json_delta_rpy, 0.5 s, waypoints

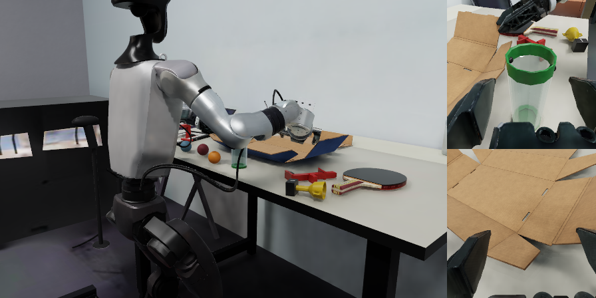R 364 -201 95, 67 60 -44, 58 -79 -19, 80. L 242 -53 109, 38 -89 -24, -92 -40 1, 68. Camera -491 -902 317, 62 75 -23, 77 -64 0

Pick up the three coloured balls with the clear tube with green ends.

{"left": {"position": {"x": 8.0, "y": -17.7, "z": -7.5}, "rotation": {"roll": 0.4, "pitch": 0.1, "yaw": -0.1}, "grip": 0.73}}
